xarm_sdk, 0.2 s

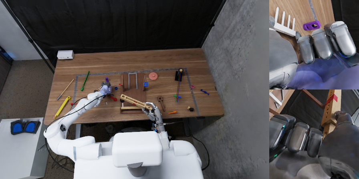R 360 -75 193, 47 88 0, -88 47 1, 27, tips -60 -148 236, -58 -183 236, -27 -148 136, -6 -149 133, 15 -156 127. L 609 259 37, 59 56 -58, 69 -73 -1, 50, tips -58 144 230, -59 205 231, -23 156 128, -4 159 124, 14 165 116. Camera -113 17 1304, 48 -2 -87, -4 -100 0
right.set_servo_cartesian([359.8, -75.5, 193.5, 101.9, 89.5, 163.7])
right.set_gripper_position(241)
right.move_thumb(-60.0, -148.3, 235.7)
right.move_index(-58.0, -183.4, 236.1)
right.move_middle(-27.1, -148.3, 136.5)
right.move_ring(-5.8, -149.4, 133.4)
right.move_little(15.1, -155.8, 127.4)
left.set_servo_cartesian([608.6, 259.0, 37.2, -179.0, -54.7, 42.4])
left.set_gripper_position(449)
left.move_thumb(-58.1, 143.7, 230.5)
left.move_index(-59.5, 205.5, 230.7)
left.move_middle(-22.9, 156.4, 128.2)
left.move_ring(-4.5, 158.7, 123.6)
left.move_little(13.6, 165.1, 116.2)

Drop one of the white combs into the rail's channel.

right.set_servo_cartesian([359.8, -75.7, 193.5, 93.4, 89.5, 155.3])
right.set_gripper_position(0)
right.move_thumb(-60.1, -148.1, 235.8)
right.move_index(-58.0, -183.5, 236.1)
left.set_servo_cartesian([612.6, 261.1, 41.9, -179.7, -55.3, 43.3])
left.set_gripper_position(34)
